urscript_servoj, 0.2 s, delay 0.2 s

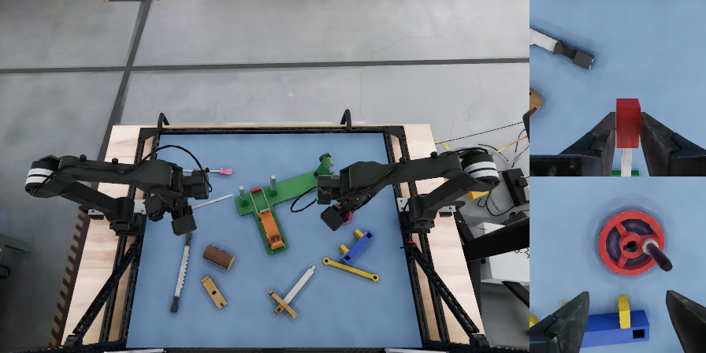R joints -3 86 58 -67 1 48, 12 -234 98, 0 -7 -100, 63 -77 5, 52. L joints 4 74 52 -68 0 164, 14 264 115, 0 -1 -100, 94 33 0, 15. Camera -301 10 1031, 42 1 -91, 0 -100 -1
servoj([-0.0577, 1.5070, 1.0189, -1.1638, 0.0090, 0.8339]) # right
rq_move(89) # right
servoj([0.0631, 1.2996, 0.9121, -1.1929, -0.0061, 2.8625]) # left
rq_move(208) # left

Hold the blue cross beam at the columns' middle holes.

servoj([0.0672, 1.6112, 1.1096, -1.2459, 0.0112, 0.6647]) # right
rq_move(92) # right
rq_move(255) # left
